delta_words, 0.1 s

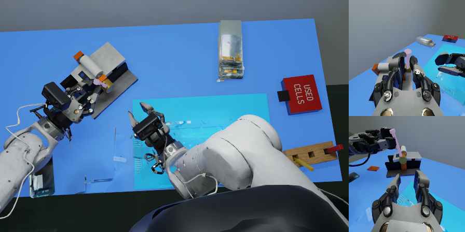R -109 897 252, -63 6 77, 78 0 63, 35. L -211 840 303, 68 -2 73, 73 7 -68, 9. Camera 1005, 0 97 25, 100 0 0

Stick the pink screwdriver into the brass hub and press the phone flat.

R right 0 tipaway 0 close 1 L right 2 down 2 away 5 tipnear 3 cw 1 close 9
